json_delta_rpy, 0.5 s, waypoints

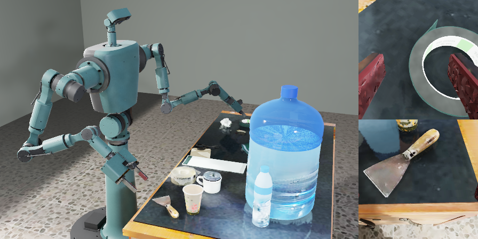R 323 -421 100, 78 0 -63, -2 -100 -3, 86. L 508 645 60, 56 44 -71, 62 -79 0, 44. Camera 948 -1674 871, -32 88 -34, 94 34 0

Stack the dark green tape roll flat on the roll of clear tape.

{"right": {"rotation": {"roll": 0.1, "pitch": -0.1, "yaw": -0.1}}, "left": {"position": {"x": 14.6, "y": 6.4, "z": -37.4}, "rotation": {"roll": 0.3, "pitch": 0.2, "yaw": 0.0}, "grip": 0.52}}
